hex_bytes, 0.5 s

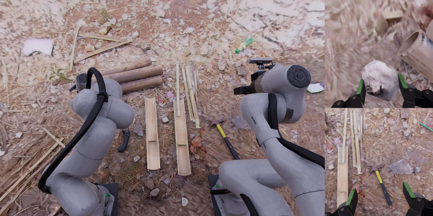R 370 732 532, -2 88 48, 100 -2 8, 88. L -507 1127 722, -23 96 13, 49 0 87, 64. Camera 1194, -1 85 52, 100 1 0

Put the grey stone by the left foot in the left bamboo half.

80080080080080080000033EAB458568380DD3ABAC
